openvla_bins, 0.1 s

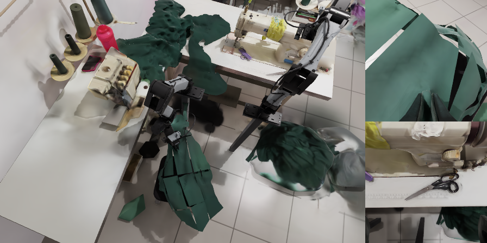R 585 -385 957, 16 -10 98, 94 32 -12, 98. L -34 156 1182, 41 89 21, -83 46 -32, 9. Camera 1060, 0 -38 -93

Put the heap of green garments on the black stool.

128 128 128 128 128 128 255 128 131 137 129 128 128 0
